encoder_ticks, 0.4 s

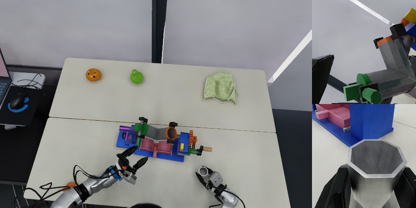R joints -4 -28 -19 15 17 -6 66, 268 -211 45, 71 66 -25, 68 -73 1, 39. L joints -36 76 -50 -22 2 -22 26, 285 52 219, 60 -77 23, -24 -44 -87, 81. Camera 39 -18 1109, 47 3 -88, 6 -100 0
1999,1732,1833,2222,2238,1979,2804,39,1639,2914,1476,1796,2070,1802,2349,81

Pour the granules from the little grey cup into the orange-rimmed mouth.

1963,1753,1847,2361,2220,1867,2831,0,1639,2914,1476,1796,2070,1802,2349,81
